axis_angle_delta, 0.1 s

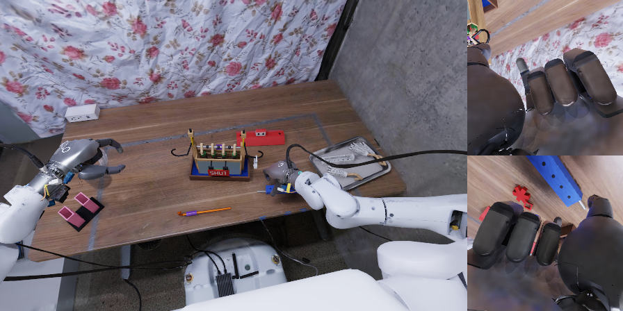R 414 -181 78, 1 -2 -100, -100 8 -1, 50, tips -50 -126 238, -50 -187 243, -20 -140 138, -1 -141 133, 16 -150 128. L 481 303 298, 27 -36 -89, 96 11 25, 39, tips -87 138 213, -87 190 218, -43 153 124, -25 150 119, -9 162 112. Camera 41 38 878, 56 -10 -83, -18 -98 0

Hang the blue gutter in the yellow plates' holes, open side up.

right position: 0.5 -0.6 -0.4; rotation: 0.32 -0.01 -0.95 3.2; gripper: 5.3; thumb: 0.0 -0.1 0.0; index: 0.0 0.1 0.0; middle: 0.0 0.0 0.0; ring: 0.0 0.0 0.0
left position: 0.0 0.0 0.0; gripper: 4.0; thumb: 0.0 0.0 0.0; index: 0.0 -0.1 0.0
